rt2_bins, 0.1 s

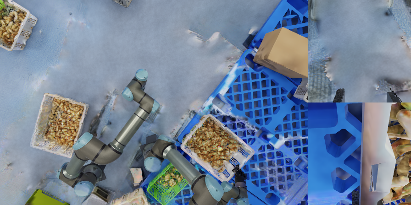R -355 -846 295, 27 -40 -88, 86 51 3, 16. L 458 -298 345, -39 32 -87, 81 56 -15, 48. Camera 549 -442 1749, -13 3 -99, -34 -94 1

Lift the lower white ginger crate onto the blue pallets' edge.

0 128 128 127 128 128 128 255 128 128 128 128 128 128 116
